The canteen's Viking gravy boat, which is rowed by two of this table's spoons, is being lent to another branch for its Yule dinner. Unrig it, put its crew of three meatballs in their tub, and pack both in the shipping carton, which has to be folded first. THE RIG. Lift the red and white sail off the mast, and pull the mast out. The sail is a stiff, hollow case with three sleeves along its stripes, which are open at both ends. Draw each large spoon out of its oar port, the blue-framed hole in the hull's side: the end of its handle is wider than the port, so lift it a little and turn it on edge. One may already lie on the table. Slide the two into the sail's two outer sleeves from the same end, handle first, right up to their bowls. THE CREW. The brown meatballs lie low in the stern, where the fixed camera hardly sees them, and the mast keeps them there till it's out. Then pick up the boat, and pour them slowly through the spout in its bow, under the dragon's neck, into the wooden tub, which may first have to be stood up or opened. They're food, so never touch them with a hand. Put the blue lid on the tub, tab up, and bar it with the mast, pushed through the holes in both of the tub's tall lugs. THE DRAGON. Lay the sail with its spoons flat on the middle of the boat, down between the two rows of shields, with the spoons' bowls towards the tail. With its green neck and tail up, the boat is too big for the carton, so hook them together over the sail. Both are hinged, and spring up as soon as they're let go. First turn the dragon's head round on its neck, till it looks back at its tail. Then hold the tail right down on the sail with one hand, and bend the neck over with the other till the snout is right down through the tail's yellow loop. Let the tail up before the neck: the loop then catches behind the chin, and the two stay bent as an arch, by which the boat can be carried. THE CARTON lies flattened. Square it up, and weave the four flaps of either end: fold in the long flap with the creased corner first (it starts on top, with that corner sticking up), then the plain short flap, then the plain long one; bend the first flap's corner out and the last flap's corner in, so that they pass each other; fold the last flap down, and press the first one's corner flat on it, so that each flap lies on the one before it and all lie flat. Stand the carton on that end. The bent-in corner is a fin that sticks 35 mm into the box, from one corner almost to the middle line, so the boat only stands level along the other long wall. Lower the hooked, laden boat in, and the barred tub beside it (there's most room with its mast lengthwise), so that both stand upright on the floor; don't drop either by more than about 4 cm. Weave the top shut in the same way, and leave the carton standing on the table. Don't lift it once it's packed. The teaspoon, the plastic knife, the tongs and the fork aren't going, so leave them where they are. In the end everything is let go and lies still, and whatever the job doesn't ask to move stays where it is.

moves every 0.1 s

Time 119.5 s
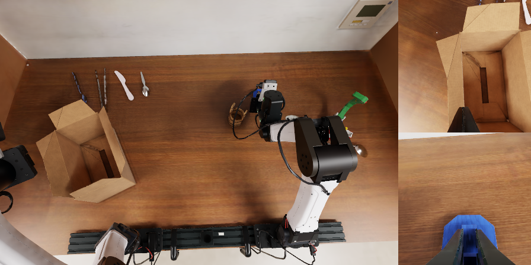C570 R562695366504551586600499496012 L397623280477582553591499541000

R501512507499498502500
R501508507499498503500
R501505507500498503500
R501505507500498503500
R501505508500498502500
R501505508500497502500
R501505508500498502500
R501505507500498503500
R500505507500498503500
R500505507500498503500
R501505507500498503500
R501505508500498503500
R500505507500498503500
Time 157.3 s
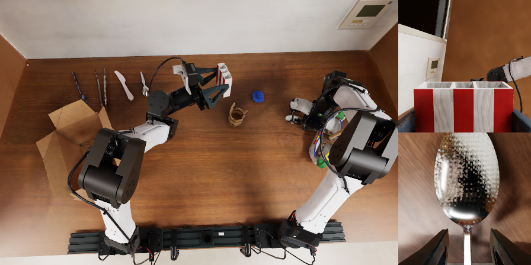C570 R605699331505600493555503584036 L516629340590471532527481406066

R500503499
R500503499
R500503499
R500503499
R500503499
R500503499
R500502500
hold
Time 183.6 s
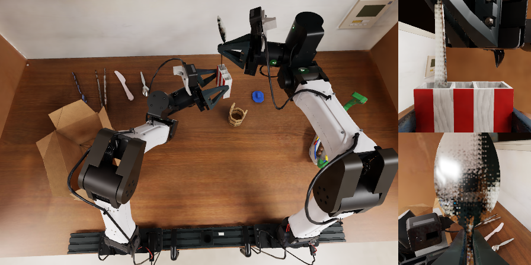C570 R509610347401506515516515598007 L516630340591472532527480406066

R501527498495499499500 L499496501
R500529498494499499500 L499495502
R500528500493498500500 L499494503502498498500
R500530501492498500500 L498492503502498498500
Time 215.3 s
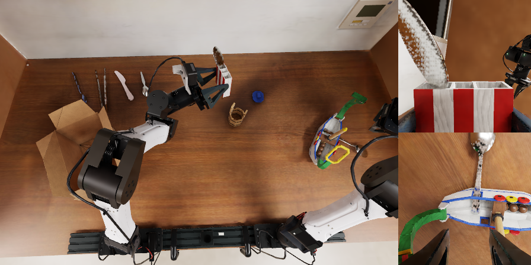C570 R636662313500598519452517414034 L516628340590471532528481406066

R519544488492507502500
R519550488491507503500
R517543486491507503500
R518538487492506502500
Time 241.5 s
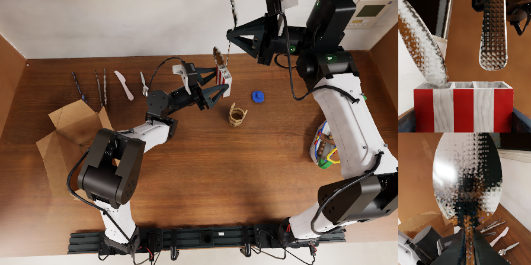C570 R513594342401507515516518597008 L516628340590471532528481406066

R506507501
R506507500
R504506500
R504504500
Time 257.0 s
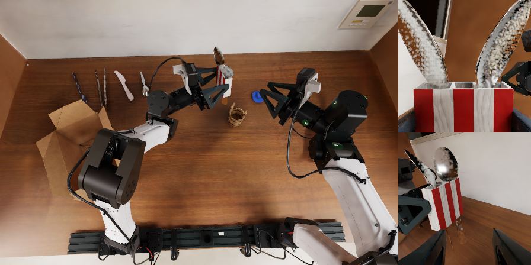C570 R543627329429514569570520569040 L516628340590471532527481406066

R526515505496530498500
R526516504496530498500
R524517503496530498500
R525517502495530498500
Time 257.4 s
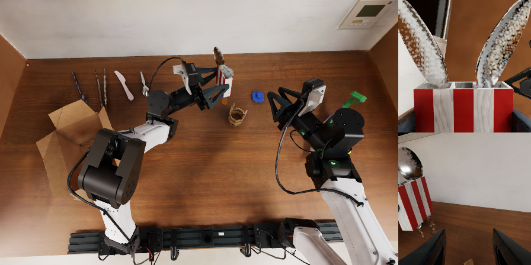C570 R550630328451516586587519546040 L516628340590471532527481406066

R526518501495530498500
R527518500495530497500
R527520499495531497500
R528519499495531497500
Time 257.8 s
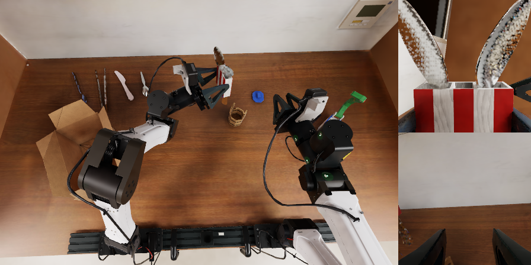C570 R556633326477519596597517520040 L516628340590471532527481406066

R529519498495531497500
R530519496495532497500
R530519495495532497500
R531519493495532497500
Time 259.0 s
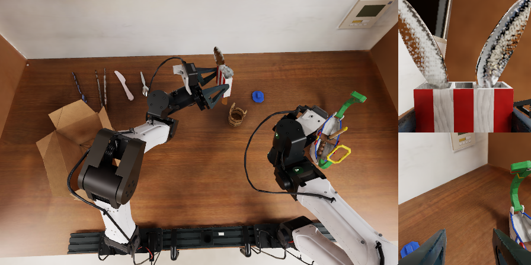C570 R579648319560528575578504437040 L516628340590471532527481406066

R522500492502530497500
R520499493504530497500
R519499493504529496500
R519499494506529497500
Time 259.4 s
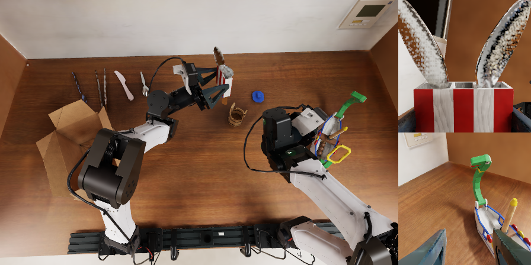C570 R585652315579529553557494418040 L516628340590471532527481406066

R520498494509530497500
R522500497512530497500
R523503500518529497500
R525510504522525497500
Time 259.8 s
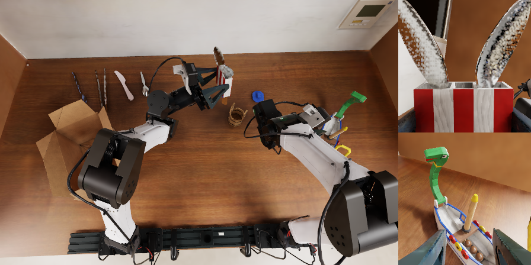C570 R593656310593528524529482406040 L516628340590471532527481406066

R526518507523521497500
R523519507518516496500
R519518508512509496500
R515516509509503496500
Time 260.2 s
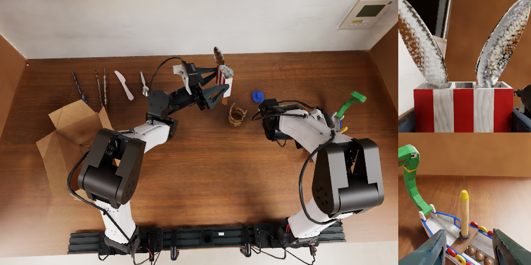C570 R601664311596525511511502401040 L516628340590471532527481406066

R513514506502500496500
R511513498491499495500
R509507498489499495500
R507504498490499495500
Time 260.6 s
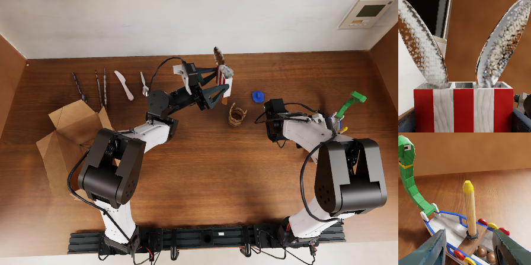C570 R604669312596524512511506401040 L516628340590471532527481406066

R507503499492499495500
R506503499493499495500
R506503498492499496500
R506502497492499496500
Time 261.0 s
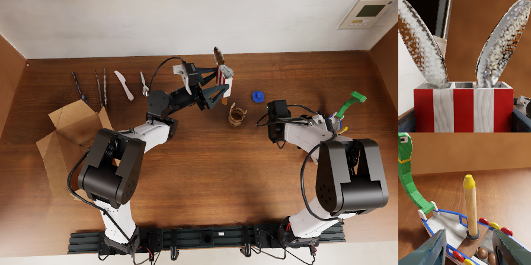C570 R606672313596524512511506401040 L516628340590471532527481406066

R505500497493499496500
R503498497492500496500
R501497498493500496500
R501496499495500497500
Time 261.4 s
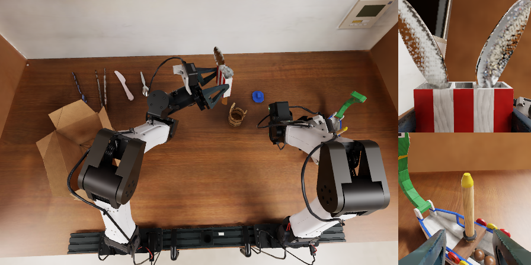C570 R607673312596524512512502401040 L516628340590471532527481406066

R501496500497500497500
R500496500497500497500
R500496500497500497500
R500496500497500497500
R500496500497500497500
R500496500497500497500
R500496500497500497500
R500496500497500497500
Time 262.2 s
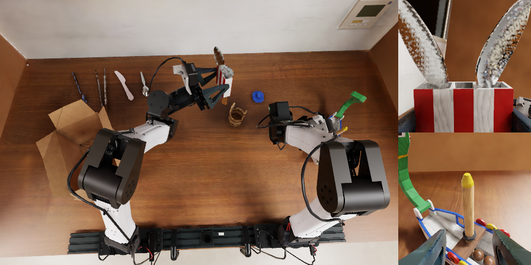C570 R607673312596523512512501401040 L516628340590471532527481406066

R500496500498500497500
R500497501
R500498501
hold
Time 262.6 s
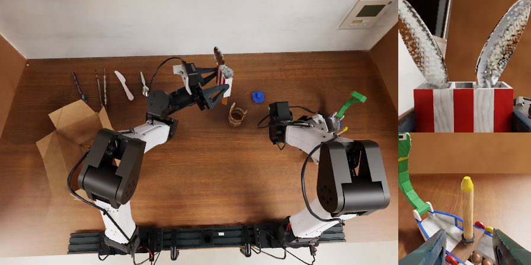C570 R607672312597522512512499401040 L516628340590471532527481406066

hold
hold
R511504502
R521508503
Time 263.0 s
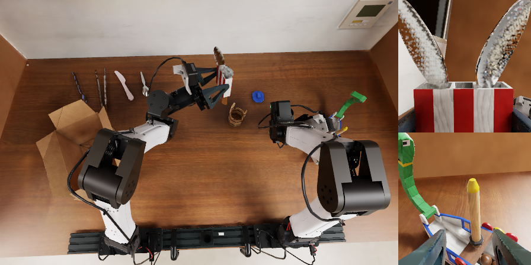C570 R609672314597520513511509401040 L516628340590471532527481406066

R523510496492500499500
R520512494485499500500
R516512498486497501500
R514514500489497502500
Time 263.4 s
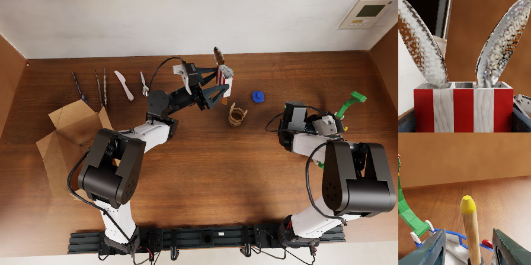C570 R616672313598518511509508401040 L516628340590471532527481406066

R510516499488496502500
R508518500489496503500
R507519500490497503500
R508519501492497503500
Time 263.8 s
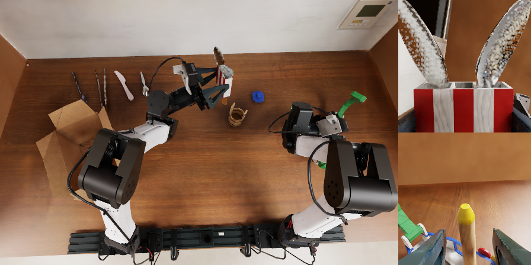C570 R619672313598518510510504401040 L516628340590471532527481406066

R508518502494497503500
R508519502494497503500
R505519501494497503500
R502517501494497503500
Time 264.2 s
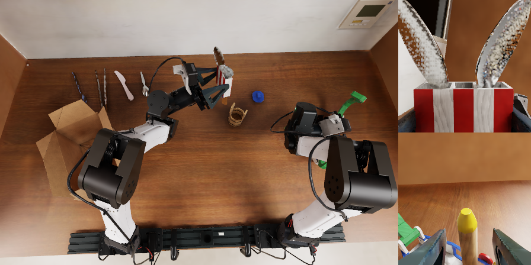C570 R622674313598518510510502400040 L516628340590471532527481406066

R500516501495497503500
R500514501496497503500
R500514501497497503500
R500514501497497502500
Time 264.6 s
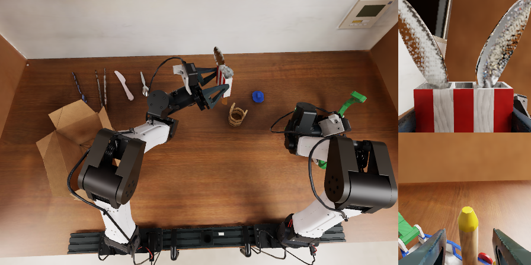C570 R622674313598519510510502401040 L516628340590471532527481406066

R500514501497497502500
R500515500496497502500
R500515500495498503500
R500515500496498503500
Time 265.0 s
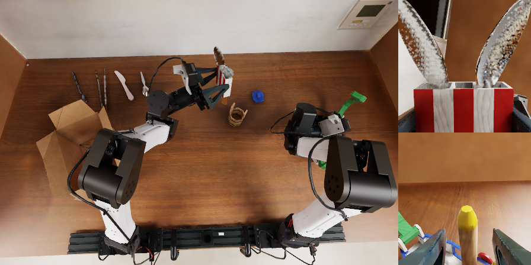C570 R622674313598519510510500401040 L516628340590471532527481406066

R500513501497498503500
R500512502499498502500
R500512502499498502500
R500512502499498503500
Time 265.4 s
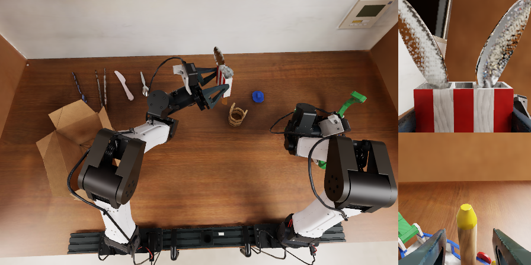C570 R622674313598519510510500401040 L516628340590471532527481406066

R500512502498498503500
R500512502498498503500
R500511503499498502500
R500511503500498502500
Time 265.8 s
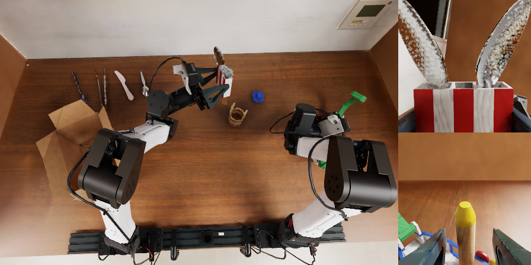C570 R622675313598519510510499401040 L516628340590471532527481406066

R500511503499498502500
R500511502499498502500
R500511502498498502500
R500512502498498503500
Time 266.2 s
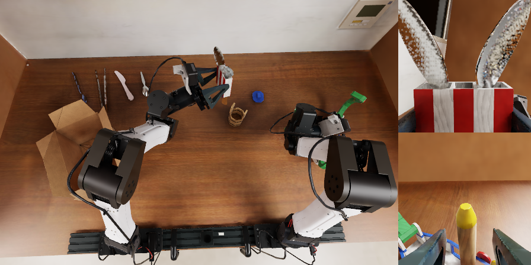C570 R622674313598519510510500401040 L516628340590471532527481406066

R500512502498498503500
R500511502499498502500
R500510503500498502500
R500511503499498502500
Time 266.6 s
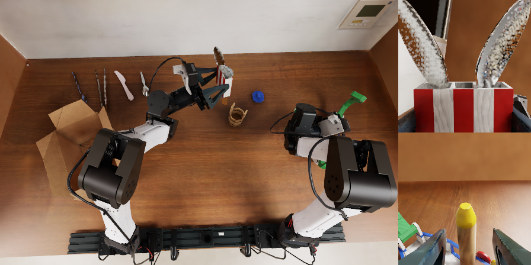C570 R622674313598519510510500401040 L516628340590471532527481406066

R500512502498498503500
R500512502498498503500
R500511502499498502500
R500510503500498502500
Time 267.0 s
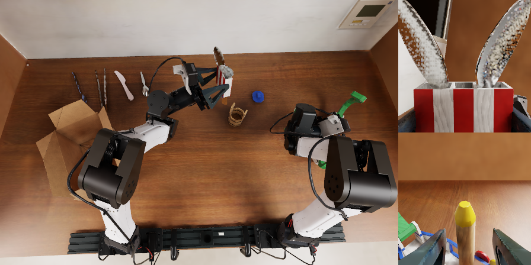C570 R622675313598519510510499401040 L516628340590471532527481406066

R500511503499498502500
R500511502498498502500
R500511502498498502500
R500511502498498502500
R500511502498498503500
R500511502499498503500
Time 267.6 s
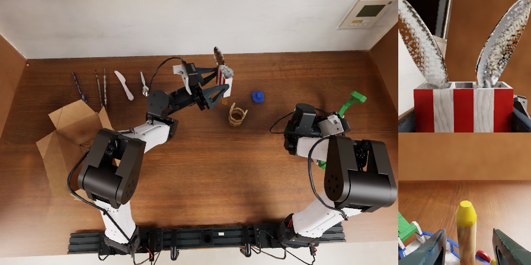C570 R622675313598519510511499401040 L516628340590471532527481406066

R500510502499498502500
R500509502
R500509502
R500509501
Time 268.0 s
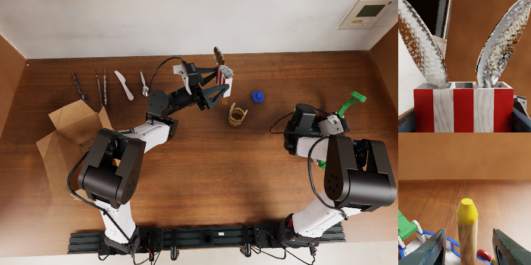C570 R622675313598519511511499401040 L516628340590471532527481406066

R500508501
R500508501
R500508501
R500508501
R500508501
R500508501
R500508501
R500507501
R500505500
R500503500
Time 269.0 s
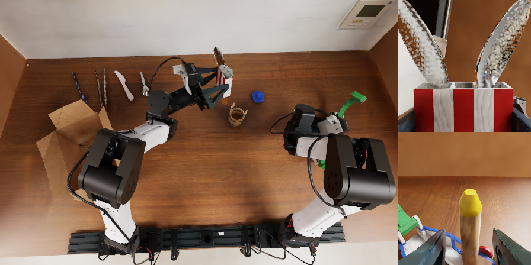C570 R622677313597521512512499401040 L516628340590471532527481406066

hold
hold
hold
R500501499500500500492
R500500499500500500492
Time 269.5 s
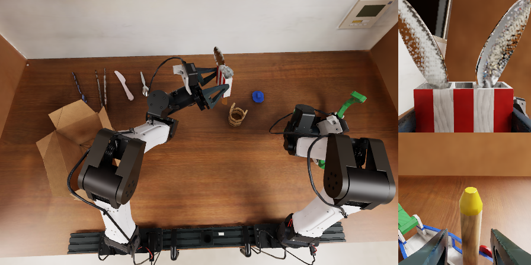C570 R622677314597521512512499401034 L516628340590471532527481406066

R500501499500500500484
R500500500500500500484
R500500500500500500484
R500500500500500500488
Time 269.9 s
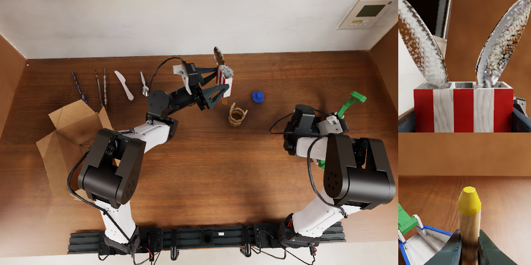C570 R622677314597521512512499401013 L516628340590471532527481406066

R500500499500500500491
R500500499499500500491
R500500500499500500495
R500500500500500500495
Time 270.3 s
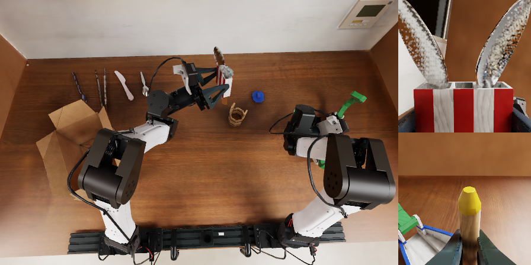C570 R622677313597521512512499401012 L516628340590471532527481406066

R500500500500500500495
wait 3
R500494500
R500487500
R500480500
R500473501
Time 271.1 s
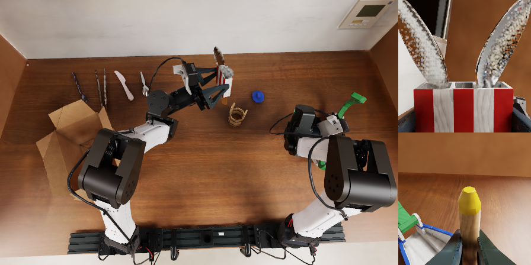C570 R622677313597522512513495401012 L516628340590471532527481406066

R501462502503501499490
R501452503505501499490
R502444505507501498490
R502440505508502497490
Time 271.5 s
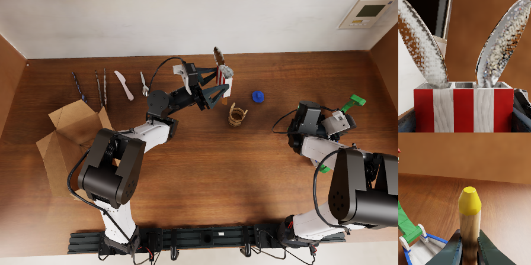C570 R621669312596525512515492401012 L516628340590471532527481406066

R502437505508502497490
R502437504508502497490
R502453502507502497490
R502467502507502497490
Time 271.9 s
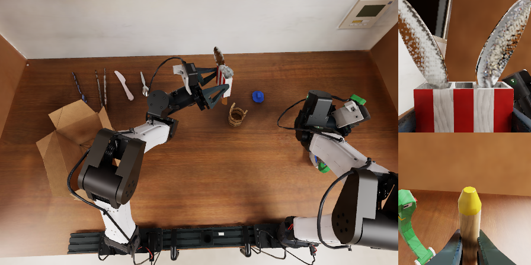C570 R622656314596523513515496401012 L516628340590471532527481406066

R501478500504502498490
R501480500504502498490
R501480500505502498490
R501479501505502498490
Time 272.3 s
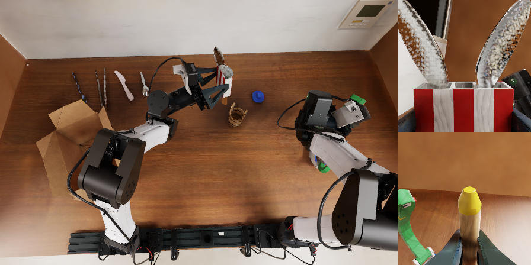C570 R622656313596524513515494401012 L516628340590471532527481406066

R501479501505502498490
R501479501506502498490
R501479501506502497490
R501479501506502497490
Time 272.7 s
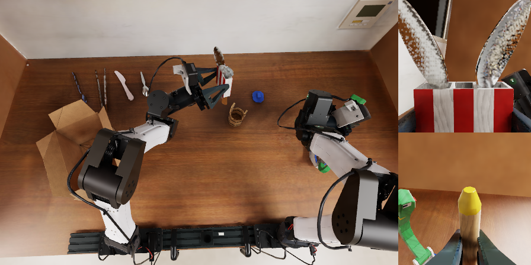C570 R622656313596524513515494401012 L516628340590471532527481406066

R501479501506502498490
R501480500505502498490
R501480500505502498490
R500500500500500500490
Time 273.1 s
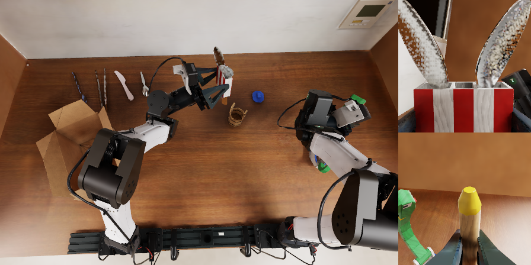C570 R622656313596524513515494401012 L516628340590471532527481406066

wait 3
R500494500502501499490
R501484500504502498490
R501479500506502497490
R501479500506502497490
R501480500505502497490
R501481500505502498490
R501481500505502498490
R501480500505502498490
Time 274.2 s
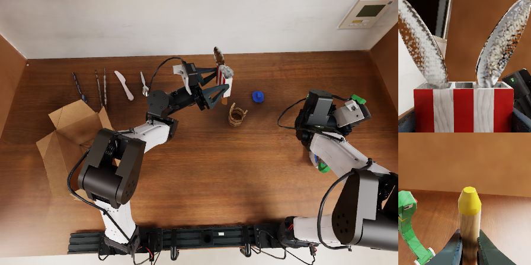C570 R622656314596524513515494401012 L516628340590471532527481406066

R501480500505502498490
R501480500505502498490
R501480500506502498490
R501480500506502498490
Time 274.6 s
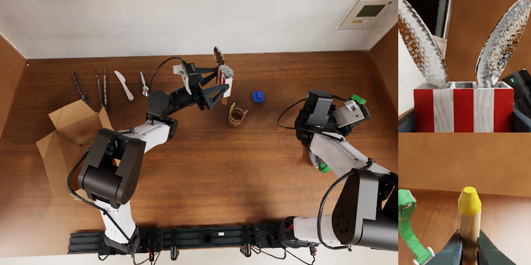C570 R622656313596524513515494401012 L516628340590471532527481406066

R501480500506502498490
R501479500506502498490
R501480500506502498490
R501479501506502497490
R501479501506502497490
R500500500500500500490
R500500500
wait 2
R500492500501500499490
R501486500502501499490
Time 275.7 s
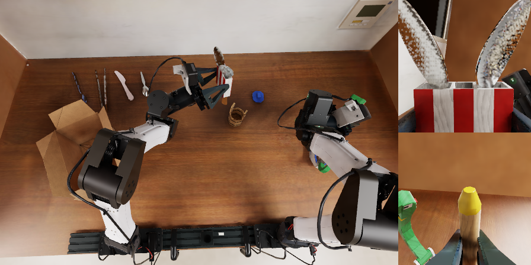C570 R622656313596524513515494401012 L516628340590471532527481406066

R501479500503501499490
R501472500504502498490
R502463503508502497490
R502458502510502497490
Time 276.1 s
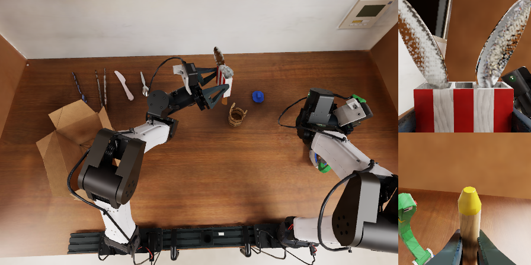C570 R622654314596524512514493401012 L516628340590471532527481406066

R502465501508502497490
R501472500506502497490
R501478499505502498490
R501479499505502498490
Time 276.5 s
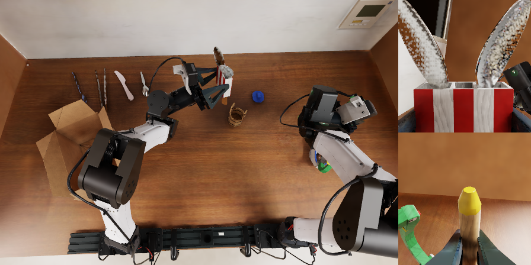C570 R622651314596524513514494401012 L516628340590471532527481406066

R501479499505502498490
R501478500506502497490
R501478500506502497490
R501479500506502497490
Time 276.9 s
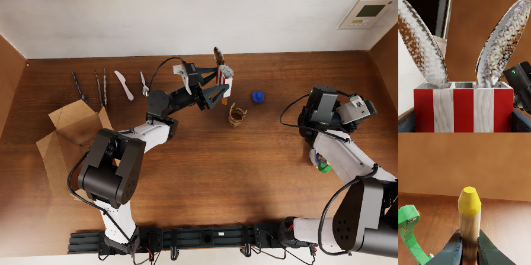C570 R622651314596524513514494401012 L516628340590471532527481406066

R501479499506502498490
R501479499506502498490
R501479499505502498490
R501479500506502498490
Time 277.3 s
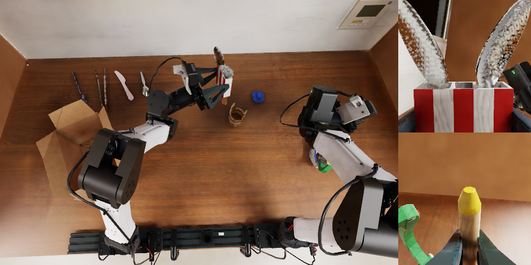C570 R622651314596524512514493401012 L516628340590471532527481406066

R501479500506502497490
R500500500500500500490
hold
hold
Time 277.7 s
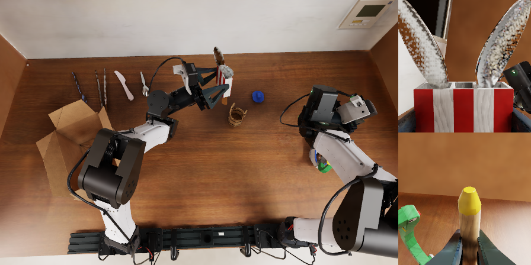C570 R622651314596524512514494401012 L516628340590471532527481406066

hold
R500500500501501499490
R500500499504502498490
R500500499506502498490
R500499498504502498490
R500499497502502498490
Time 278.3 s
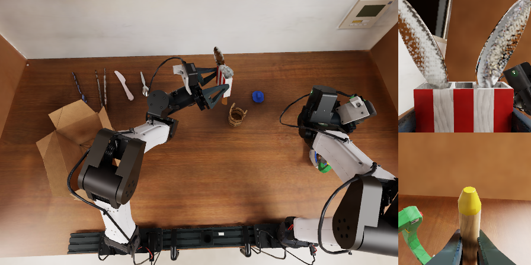C570 R622651314596523513514497401012 L516628340590471532527481406066

R500498497502502498490
R500499497
R500498497
R500498497
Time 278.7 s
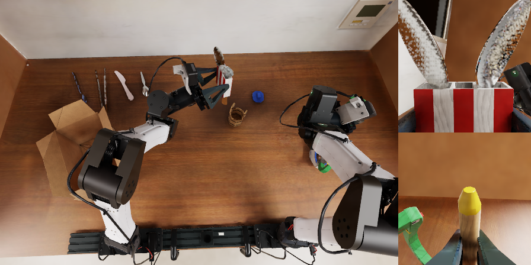C570 R622652314597522513514498401012 L516628340590471532527481406066

R500498497
R500498497
R500498497
R500499497
R499499498
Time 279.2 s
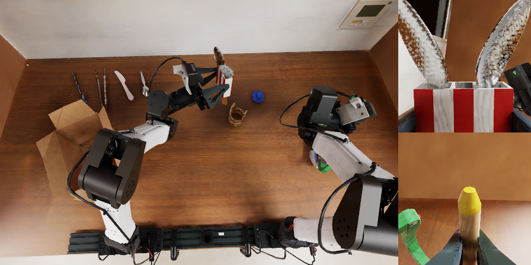C570 R622651314597521512513499401012 L516628340590471532527481406066

hold
hold
hold
hold
R494504504495496505490
